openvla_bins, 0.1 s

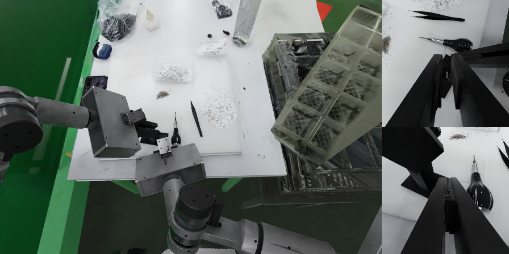R -73 40 571, -21 -43 88, 96 -25 11, 0. L -102 8 541, 55 14 82, 36 85 -39, 11. Camera 557, 0 -42 -91

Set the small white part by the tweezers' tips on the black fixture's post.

128 128 128 128 128 128 0 128 127 127 128 128 128 58
